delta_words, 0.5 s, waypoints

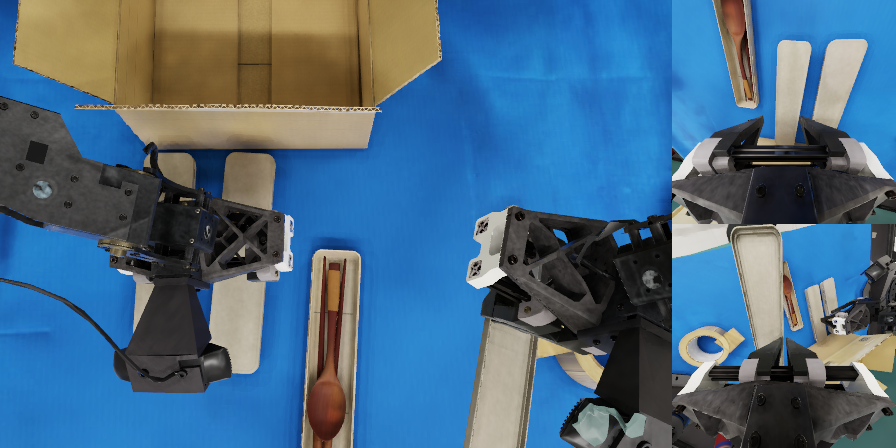R 130 465 35, -43 89 -12, -86 -37 35, 2. L -87 593 95, 19 98 -1, -98 19 0, 60. Camera 681, 2 98 21, 100 -2 0

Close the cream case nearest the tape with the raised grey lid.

R right 3 up 65 away 53 tipnear 16 cw 24 tipleft 20 close 2 L right 3 up 128 away 8 tipnear 13 ccw 24 tipright 22 open 1
